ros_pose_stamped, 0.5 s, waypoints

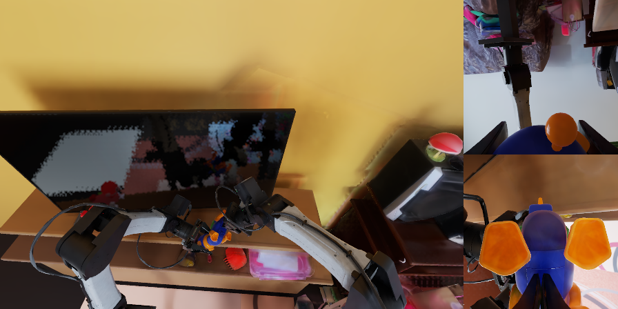R 256 -8 178, 12 59 -80, -22 -77 -60, 4. L 216 38 96, -31 -92 -24, 94 -33 7, 51. Camera -57 -34 836, 70 3 -71, 6 -100 2
right_pose: {position: {x: 0.2560, y: -0.0084, z: 0.1783}, orientation: {x: -0.940, y: 0.126, z: -0.019, w: 0.317}}
right_gripper: {position: 0.0037}
left_pose: {position: {x: 0.2164, y: 0.0382, z: 0.0955}, orientation: {x: 0.656, y: 0.436, z: -0.486, w: 0.379}}
left_gripper: {position: 0.0512}

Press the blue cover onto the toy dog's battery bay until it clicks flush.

right_pose: {position: {x: 0.2570, y: -0.0071, z: 0.1833}, orientation: {x: -0.943, y: 0.127, z: -0.010, w: 0.307}}
right_gripper: {position: 0.0038}
left_pose: {position: {x: 0.2153, y: 0.0378, z: 0.0989}, orientation: {x: 0.654, y: 0.427, z: -0.492, w: 0.385}}
left_gripper: {position: 0.0139}
